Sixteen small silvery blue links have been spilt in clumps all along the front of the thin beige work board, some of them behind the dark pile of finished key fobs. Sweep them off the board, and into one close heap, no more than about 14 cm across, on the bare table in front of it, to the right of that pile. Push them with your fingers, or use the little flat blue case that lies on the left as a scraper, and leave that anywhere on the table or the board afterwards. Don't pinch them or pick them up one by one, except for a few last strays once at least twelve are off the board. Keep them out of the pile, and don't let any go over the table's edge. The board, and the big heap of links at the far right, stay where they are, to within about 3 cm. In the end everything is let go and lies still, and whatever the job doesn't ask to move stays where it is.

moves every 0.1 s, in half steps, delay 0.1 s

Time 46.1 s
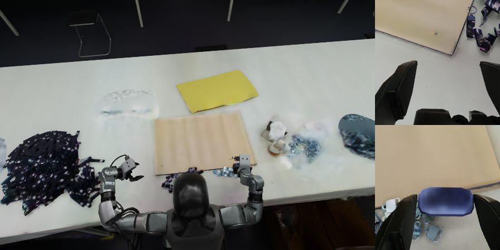C558 R572762349504575566600499496055e575737285 L443750338569564534545500411065e427716277

R519478481500418506490e566380447
R523480486502428506490
R523480490504438504490
R519488493504464500490
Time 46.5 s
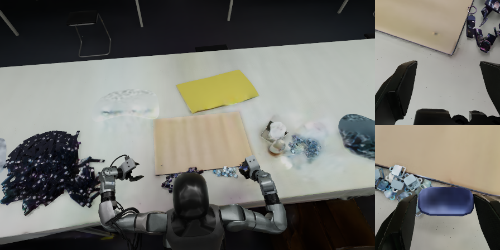C558 R576759345472575560591502541055e588718276 L443750338569564534545500411065e427716277

R516496497502486498490
R510500499
R512502499
R510500499
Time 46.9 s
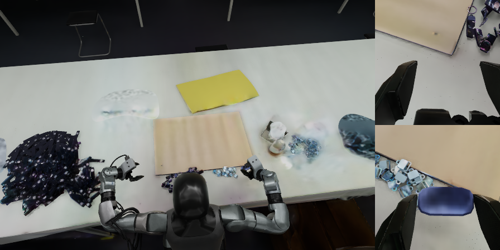C558 R577757344464574557586502551055e589715276 L443750338569564534545500411065e427716277

R510500499
R508500501
R506498500
R504498500
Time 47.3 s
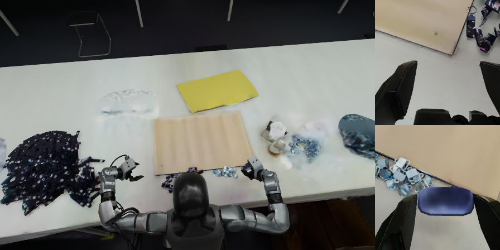C558 R578758344465574557586502550055e589715276 L443750338569564534545500411065e427716277

R502498500
hold
hold
R474508496500480500490
R446516492500460500490
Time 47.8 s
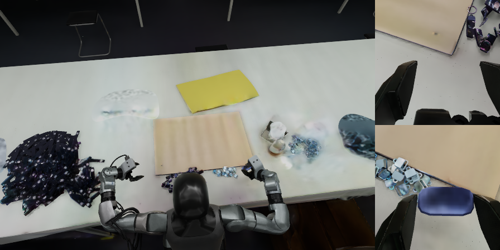C558 R578757344465574557586501551055e589715276 L443750338569564534545500411065e427716277

R415528488500438500490
R401534482500428500490
R395536480498424500490
R396538474496422500490
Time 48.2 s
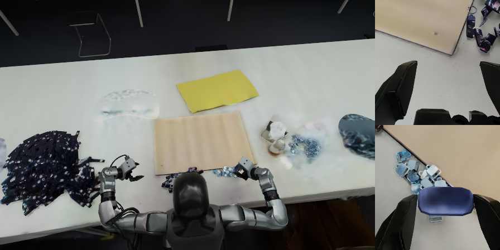C558 R564760344447573543563500578055e588717280 L443750338569564534545500411065e427716277

R396530472496422500490
R398522470496422500490
R398516470494422498490
R398514470494422498490
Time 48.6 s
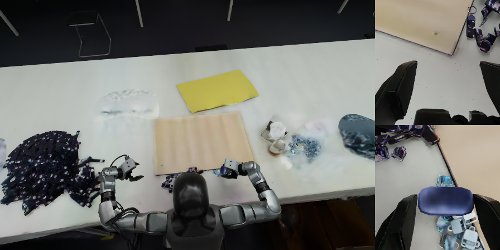C558 R546763342432572515520498598055e585721291 L443750338569564534545500411065e427716277

R420544472494436498490
R444574476494452496490
R475578482496474496490
R491564491498486496490
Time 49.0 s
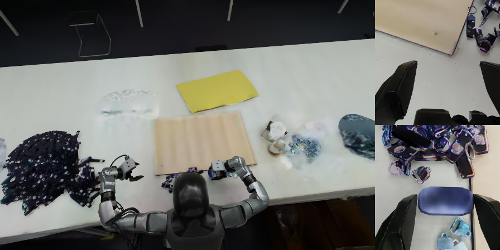C558 R532770339432572489485500599055e578727300 L443750338569564534545500411065e427716277

R498542496
R496528498
R504512504502500500490
R513508509500504500490
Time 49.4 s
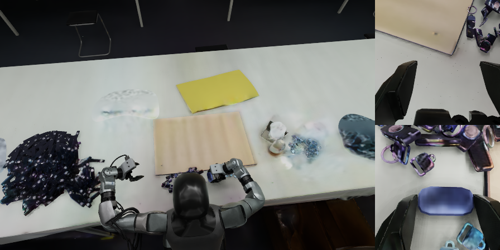C558 R532777338433573487481500598055e576730301 L443750338569564534545500411065e427716277

R531508508498516500490
R545506509496526498490e521482488
R548506508496532498490e526480480
R542508503494532500490
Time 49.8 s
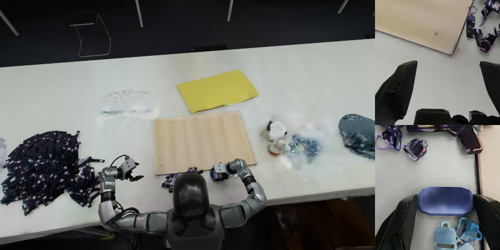C558 R538777340432573494490498599055e577729300 L443750338569564534545500411065e427716277

R518496497496520502490
R510482497496512500490
R496452496
R482424499
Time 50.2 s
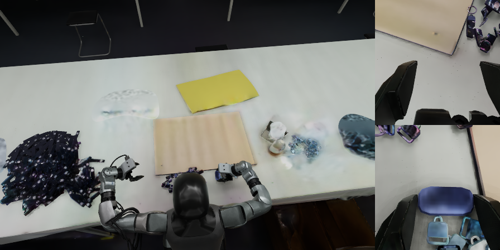C558 R543776340433574501501500600055e581725296 L443750338569564534545500411065e427716277

R508432503498512504490
R538456503498524506490
R568470509498544506490
R577466518502558506490
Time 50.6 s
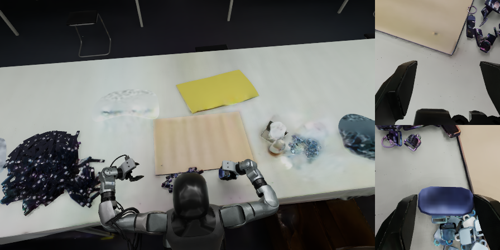C558 R548767340434575507512501599055e585719293 L443750338569564534545500411065e427716277

R583462522504570504490
R582460524506576506490e516470445
R584458526506582506490e510478447
R588456529506586504490
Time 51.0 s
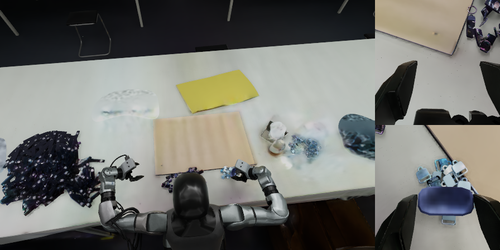C558 R563764340442576529546502589055e589712284 L443750338569564534545500411065e427716277

R578460526506578502490
R564466523506566502490
R535478517504540504490
R514490507502518504490
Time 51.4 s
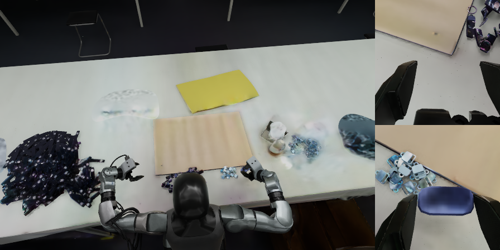C558 R578758344464575556584500555055e590710276 L443750338569564534545500411065e427716277

R500496502500506504490
hold
hold
hold
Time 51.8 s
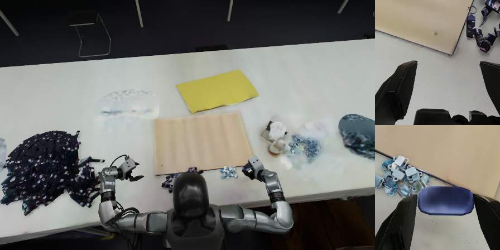C558 R579758344466574557586500551055e590710276 L443750338569564534545500411065e427716277

hold
hold
hold
R477512514500506500490
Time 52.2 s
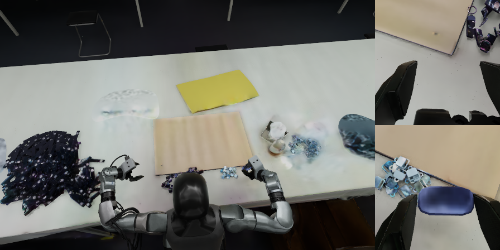C558 R578758344465574557586501551055e590710276 L443750338569564534545500411065e427716277

R454524529500510500490
R425544540498514500490
R415558542494518500490
R407564541492520499490
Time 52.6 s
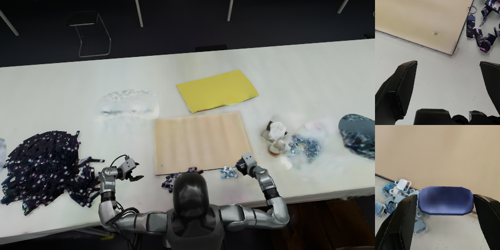C558 R569760352469571563590500544055e588715282 L443750338569564534545500411065e427716277

R409562537492520497490
R428556527492516495490
R450548520492512495490
R479544508494506494490
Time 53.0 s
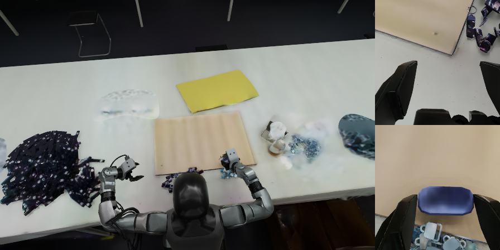C558 R553768360475572565594502533055e582727292 L443750338569564534545500411065e427716277

R492542501
R500532500
R498524502
R499514490
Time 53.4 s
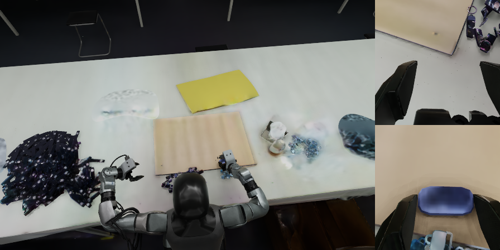C558 R552775361478574564595502530055e579731294 L443750338569564534545500411065e427716277

R502510476
R503508458498500498490
R506508452496504498490e505512458
R501494466e502508474
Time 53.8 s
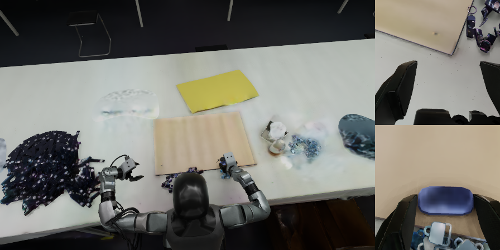C558 R553775358480572566596500529055e580731291 L443750338569564534545500411065e427716277

R497482482
R494460496
R491438507
R527440492500490500490
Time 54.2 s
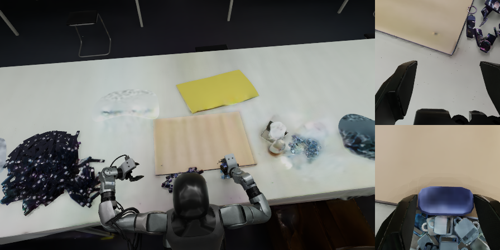C558 R554771355481574564596500527055e581730287 L443750338569564534545500411065e427716277

R566452473500484502490
R599456459500474502490
R607446466506466502490
R600446477510466501490
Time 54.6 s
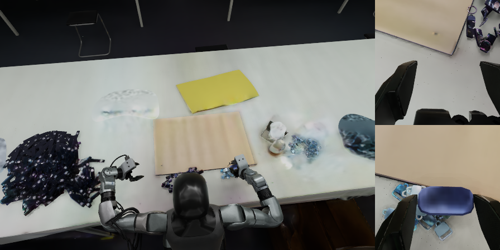C558 R567765347475577559593503536055e587720282 L443750338569564534545500411065e427716277

R585450484510470501490
R550466496508480499490
R524482502506490496490
R504494504504496498490
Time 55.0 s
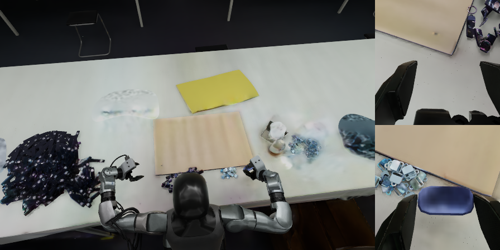C558 R581758344465574557587503549055e590711276 L443750338569564534545500411065e427716277

R504498502
hold
hold
hold
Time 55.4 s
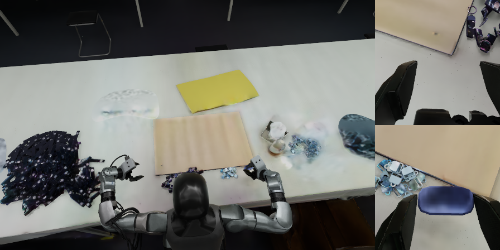C558 R581758344465574558587502550055e590711276 L443750338569564534545500411065e427716277

hold
hold
hold
R510536501
R522570500
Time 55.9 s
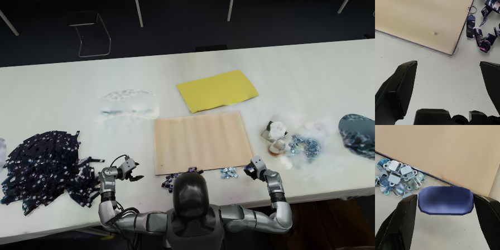C558 R581758345465573558586501550055e589712276 L443750338569564534545500411065e427716277

R528592496
R529594490494498496490
R519572491494498496490
R509556489494498498490
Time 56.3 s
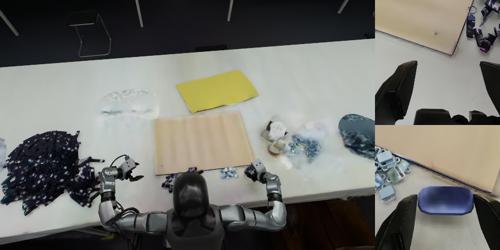C558 R585769346465572560587501550055e588719279 L443750338569564534545500411065e427716277

R501536490
R498526494
R498514496498498498514
R498508496498498500514
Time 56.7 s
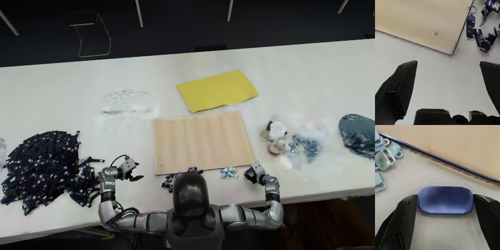C558 R586777345466574558587501550056e586723280 L443750338569564534545500411065e427716277

R496506496498498500509
R496506496
R496504498
R496504498
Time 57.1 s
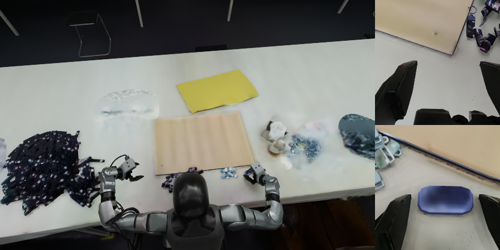C558 R586777345466574558586501550067e586723280 L443750338569564534545500411065e427716277

R496486496
R498468496
R504440498506502504500
R510420505513502509500
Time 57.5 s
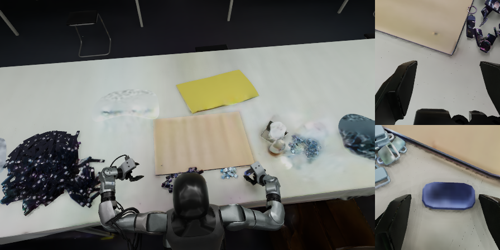C558 R587775344466575556586501551067e587720279 L443750338569564534545500411065e427716277

R516404503517502511500
R517390507519500513500
R516398507519500511500
R513408511519500509500e501486486
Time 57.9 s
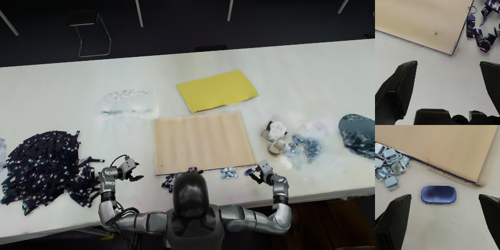C558 R590763342464571560586501551067e589714276 L443750338569564534545500411065e427716277

R505442508514500507500e501498492
R506470506508502503500
R504490502
R504494502
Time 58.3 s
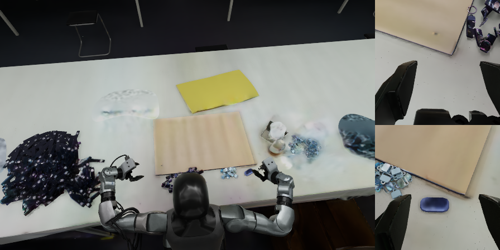C558 R591752344460564566586501551067e589712274 L443750338569564534545500411065e427716277

R504496500
R504496500
R504496500
hold
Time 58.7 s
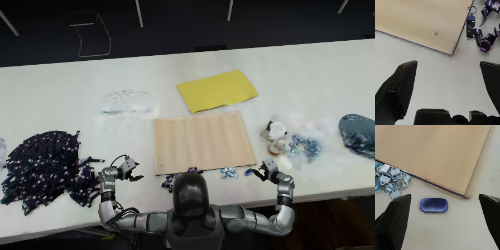C558 R591751344461564566586501551067e589712274 L443750338569564534545500411065e427716277

hold
hold
hold
hold
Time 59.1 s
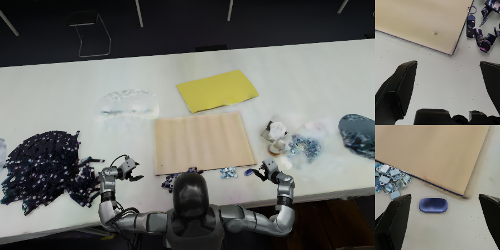C558 R591751344461564566586501550067e589712274 L443750338569564534545500411065e427716277

hold
hold
hold
hold
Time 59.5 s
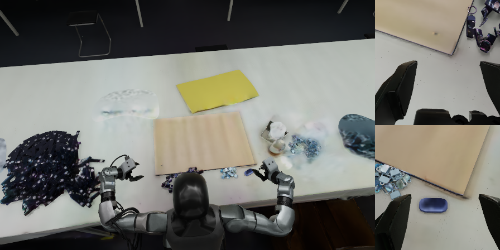C558 R591751344461564566586501550067e589712274 L443750338569564534545500411065e427716277

hold
hold
hold
hold
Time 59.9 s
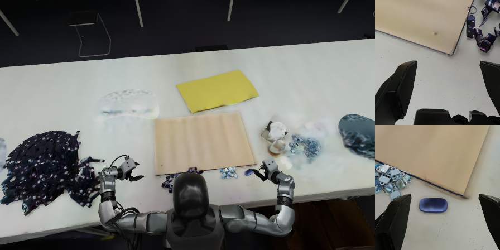C558 R591751344461564566586501550067e589712274 L443750338569564534545500411065e427716277

done
